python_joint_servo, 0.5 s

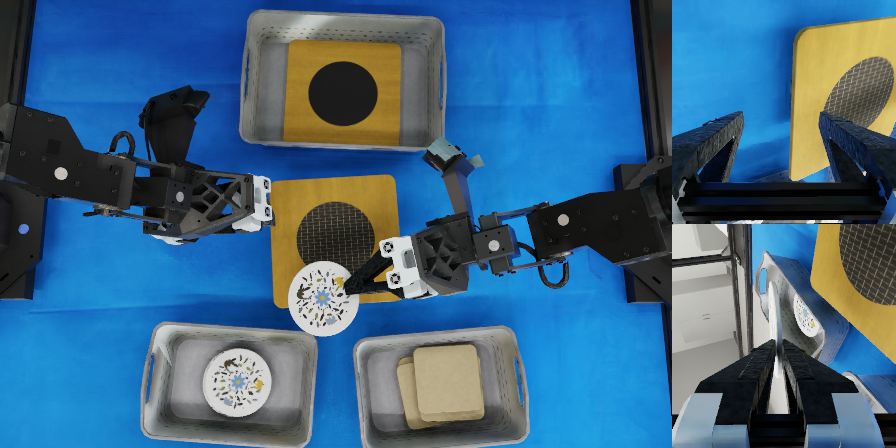R joints 10 0 47 -1 -22 90, -83 -23 142, -18 89 -43, 7 -42 -90, 4. L joints -1 -2 46 8 18 -102, 1 105 80, 4 -48 -88, 5 -88 48, 55. Camera -156 6 786, 21 -1 -98, 0 -100 1
right.servo_j([0.173, -0.006, 0.817, -0.019, -0.387, 1.572])
right.gripper.move(0.004)
left.servo_j([-0.026, -0.032, 0.803, 0.143, 0.306, -1.777])
left.gripper.move(0.055)

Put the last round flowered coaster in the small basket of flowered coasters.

right.servo_j([0.311, 0.317, 0.135, -0.024, 0.259, 1.583])
right.gripper.move(0.000)
left.servo_j([-0.010, -0.013, 0.806, 0.124, 0.300, -1.747])
